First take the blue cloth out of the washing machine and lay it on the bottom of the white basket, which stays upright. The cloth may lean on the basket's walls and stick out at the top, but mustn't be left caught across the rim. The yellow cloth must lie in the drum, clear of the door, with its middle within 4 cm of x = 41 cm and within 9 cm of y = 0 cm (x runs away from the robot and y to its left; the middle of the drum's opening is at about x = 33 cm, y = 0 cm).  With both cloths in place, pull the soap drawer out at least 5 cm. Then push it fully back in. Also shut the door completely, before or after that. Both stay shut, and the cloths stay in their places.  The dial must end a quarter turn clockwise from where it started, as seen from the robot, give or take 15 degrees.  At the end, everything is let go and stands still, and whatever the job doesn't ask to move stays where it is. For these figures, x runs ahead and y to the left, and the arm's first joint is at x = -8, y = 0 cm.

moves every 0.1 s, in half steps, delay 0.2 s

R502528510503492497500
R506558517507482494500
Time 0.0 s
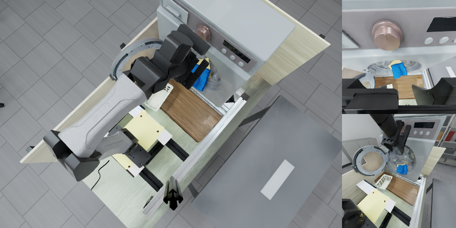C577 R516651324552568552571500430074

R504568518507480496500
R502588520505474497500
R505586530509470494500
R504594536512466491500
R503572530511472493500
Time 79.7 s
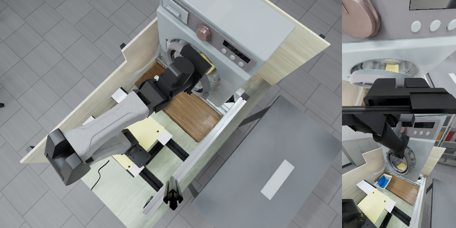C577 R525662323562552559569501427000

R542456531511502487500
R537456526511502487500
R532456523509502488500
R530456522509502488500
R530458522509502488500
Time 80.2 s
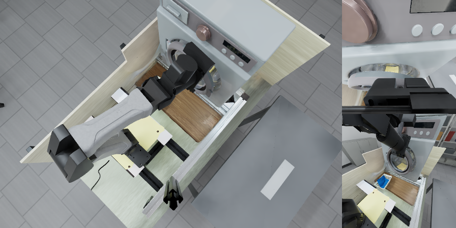C577 R527662325562551559569501427000

R529460520509504488500
R524466515508504490500
R516476509506504492500
R511486504503502495500
R509492502
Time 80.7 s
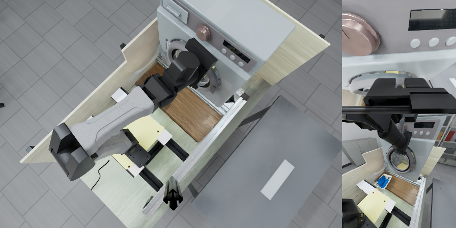C577 R530657327564547561569501427000

R507492503
R484470500503502497521
R461448499503502497521
R435422513510502490535
R419402521516502482515
R411394541525500476519
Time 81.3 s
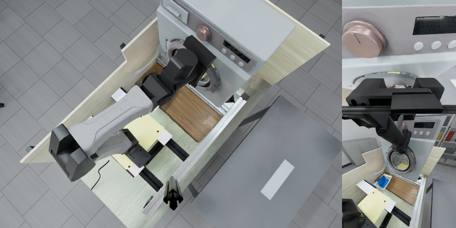C577 R526654329564547561569500428030

R413406549529500475509
R422424553530504477517
R430432551528506477510
R435434550528508477517
R439434549529508475510
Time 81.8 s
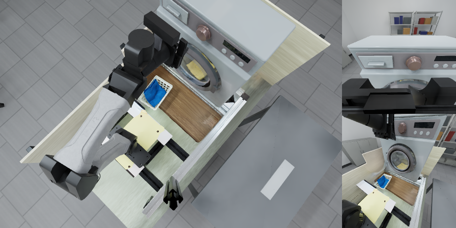C577 R506634344564521574576499435061

R473454543522510481509
R505478538513512487500
R527502529502512491500
R524504523499508494500
R518496514501506496500
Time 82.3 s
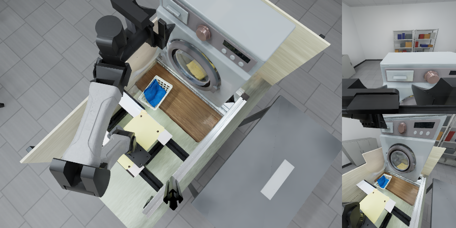C577 R499625355565503576576501435072

R517492511
R516498509
R518506508
R516512509494502499500
R514514509494500499500
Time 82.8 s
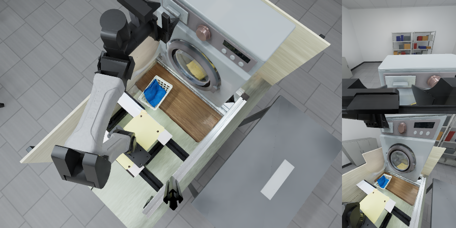C577 R502623358567499574574501433072

R512514509494500499500
R506514507494498499500
R499512506494496499500
R497510503494496499500
R497510503494496499500
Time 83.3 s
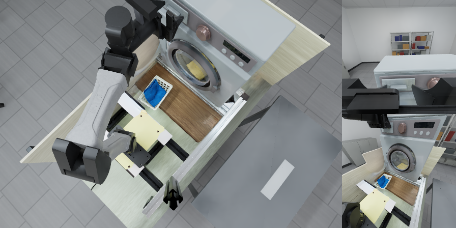C577 R504623359568499573573501432072

R498512502494498499500
R498514502494498499500
R498514502494498499500
R498512502494498499500
R498512500
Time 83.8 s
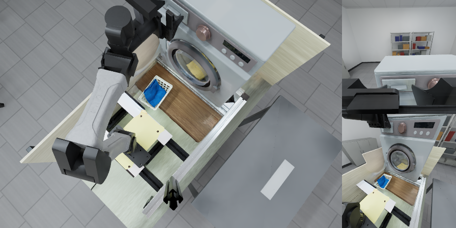C577 R504623360568499573573500432072

R498510500
R500510498
R500510498
R500510498
R500510498
R500510498
R500508498
R500508498
R500508500
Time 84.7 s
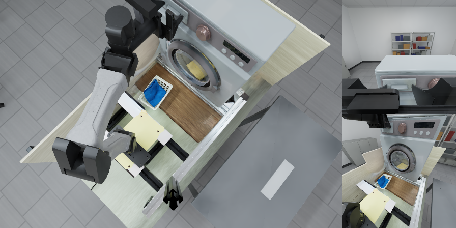C577 R504624360567500574574499433072

R500504500
hold
hold
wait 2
R500502500500500500461
R500502500500500500461
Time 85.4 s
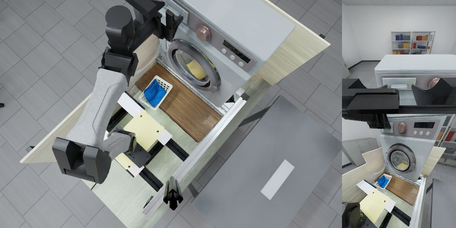C577 R504624360567501574574499433072

R500502500500500502474
R502502498500500500488
R502502498500500500488
R502502498500500500488
R488502482
R474502467
R474502467
R470502460
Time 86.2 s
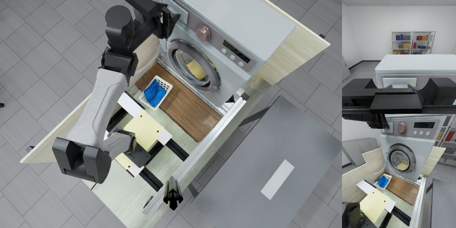C577 R503624359567501574574499433046

R473502461
R470502458
R473502461
R476502467
R481502470
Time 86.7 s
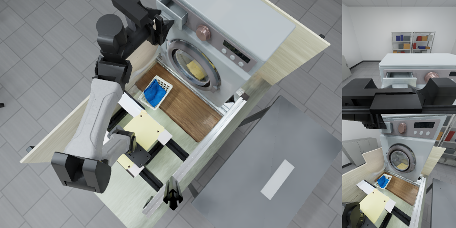C577 R498624354567500574574499433046

R481502471
R481502471
R481502471
R484502473
R489502478
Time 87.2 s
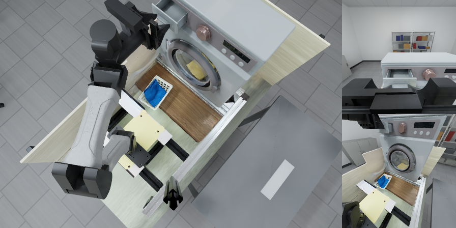C577 R495624351567500574574499433046

R492502483
R494500485
R493502485
R493500485
R495500487
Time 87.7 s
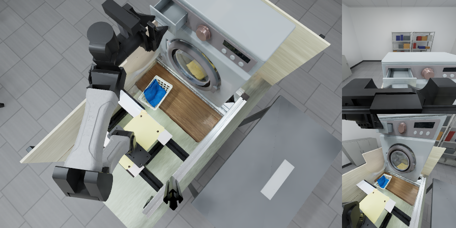C577 R494624350567500574574499433046

R498500492
R503500495
R503502495
R502500498
R518500516
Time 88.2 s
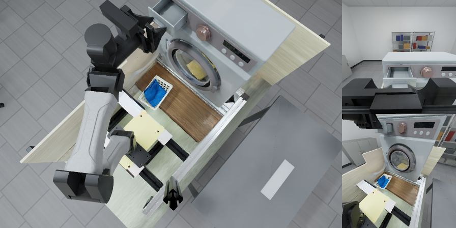C577 R493624349567501574574499433046

R534500533
R540500542
R546500547
R541500544
R536500539
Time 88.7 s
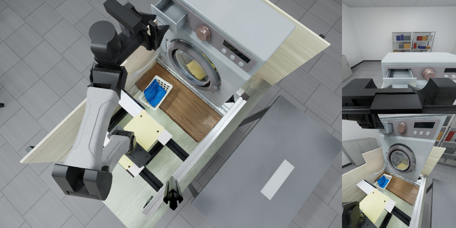C577 R497624352566500575575499434046

R535500535
R530500532
R527500527
R526500525
R527500527
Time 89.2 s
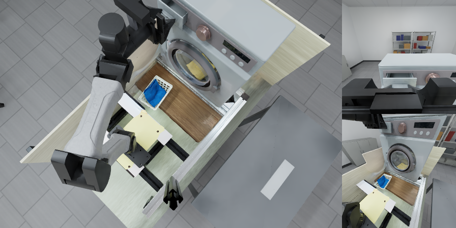C577 R500624356566501575575499434046

R529500528
R529500528
R524502523
R521500520
R519502518
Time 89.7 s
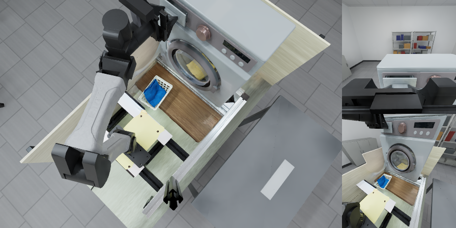C577 R502624358566501575575499434046

R519502518
R518502516
R518500516
R513502513
R508502508
R505502505
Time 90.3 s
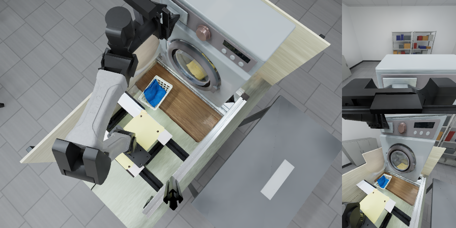C577 R504624360566501575575499434046

R505502505
R505500505500502500523
R505502505500502500523
R505500505500502500519
R495490503
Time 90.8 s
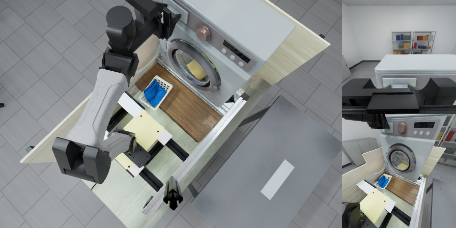C577 R505626360567502574574498433070

R495490503
R495490503
R498490500
R498490500
R479490480
R461488462
R456488432502500500506
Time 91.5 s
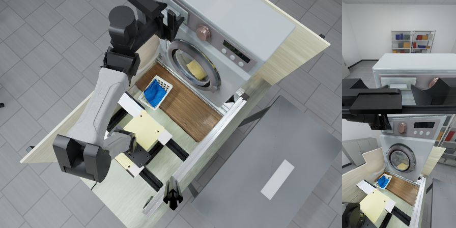C577 R505626360568502574574498433069

R464492406502500500506
R508506400
R540522415494502501500
R560536429490502502500
R557546442489494505500
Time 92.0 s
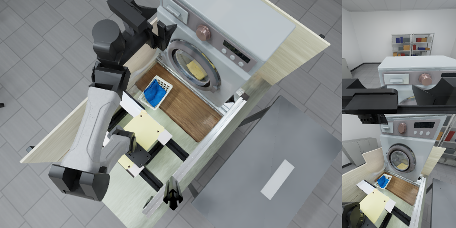C577 R502618346569496572572502431074

R546544449489486505500
R539534454493484504500
R514528472495482503500
R506528501497480503500
R506530519497480505500
